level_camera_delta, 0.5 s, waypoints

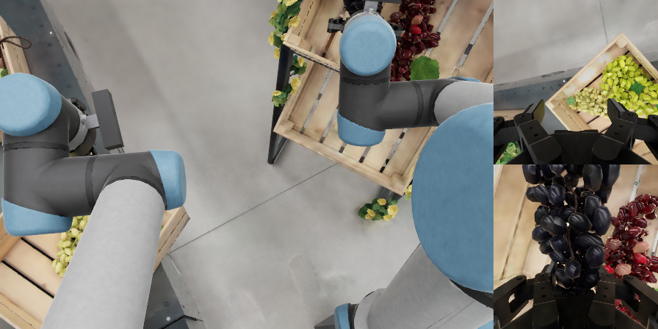R 238 616 580, 24 63 74, 97 -10 -23, 41. L -294 671 330, -9 96 27, 27 29 -92, 76. Camera 1566, 0 92 40, 100 0 0

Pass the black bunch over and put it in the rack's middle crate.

R495570567495515511461 L499500500500500500499
